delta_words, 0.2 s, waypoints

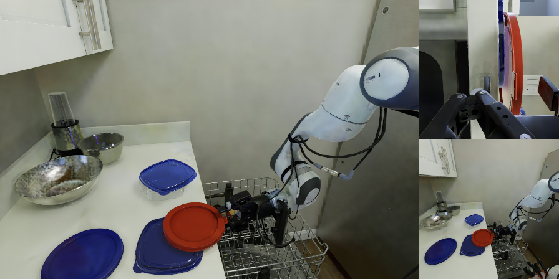R 34 500 520, -93 -1 -38, 1 -100 1, 60. Camera 517, 0 42 91, 100 0 0

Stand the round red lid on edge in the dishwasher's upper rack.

R left 6 away 5 ccw 1 tipright 1 close 1
